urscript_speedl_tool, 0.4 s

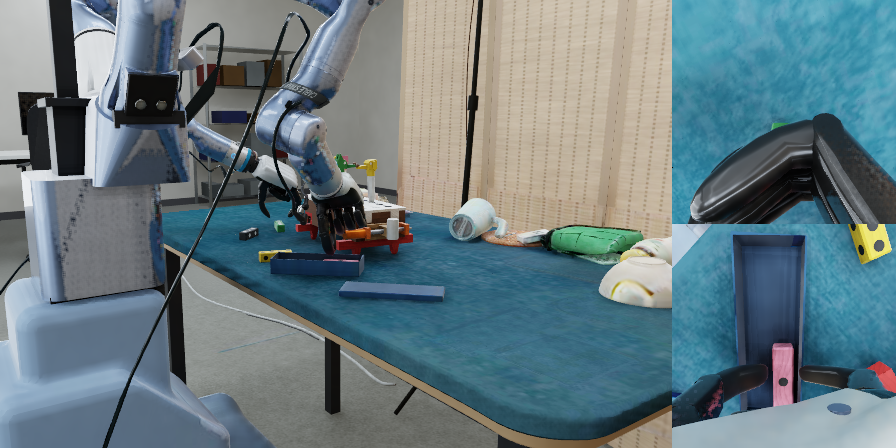R -8 229 993, -15 99 3, 14 0 99, 25, tips -6 96 115, -22 114 143, -25 79 89, -39 79 74, -58 82 68. L -139 231 1399, 1 100 -1, 98 0 21, 44, tips 5 90 127, 24 127 146, 24 77 86, 39 75 74, 56 75 66. Camera 266, 0 18 98, 100 0 0

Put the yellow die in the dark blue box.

speedl(in_tool([0.004, -0.001, -0.039, 0.01, 0.01, -0.02]), a=5) # right
rq_move(177) # right
set_thumb([0.000, 0.000, 0.000]) # right
set_index([0.000, 0.002, 0.001]) # right
set_middle([0.000, 0.000, 0.000]) # right
set_ring([0.000, 0.000, 0.000]) # right
set_little([0.000, 0.000, 0.000]) # right
speedl(in_tool([0.000, 0.000, 0.000, 0.00, 0.00, 0.00]), a=5) # left
rq_move(150) # left
set_thumb([0.000, 0.000, 0.000]) # left
set_index([0.000, 0.000, 0.000]) # left
set_middle([0.000, 0.000, 0.000]) # left
set_ring([0.000, 0.000, 0.000]) # left
set_little([0.000, 0.000, 0.000]) # left
